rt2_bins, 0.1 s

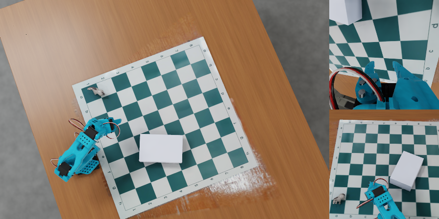R 125 79 82, 36 23 -91, -93 17 -32, 32. Camera 218 -160 1498, 6 16 -99, 95 -32 0

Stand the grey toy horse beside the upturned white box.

0 122 138 128 120 127 160 180
